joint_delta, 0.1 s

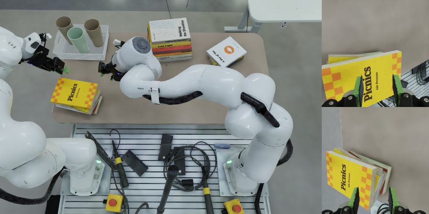R joints 59 16 3 -100 15 149 55, 359 267 212, 16 54 -83, -2 -84 -55, 46. L joints 1 -26 24 -136 -20 102 37, 383 474 214, 5 -53 -85, -16 -84 51, 45. Camera -215 16 1171, 40 0 -92, 0 -100 0

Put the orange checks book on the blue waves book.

R533525491530463503565501 L513502527510521472532501
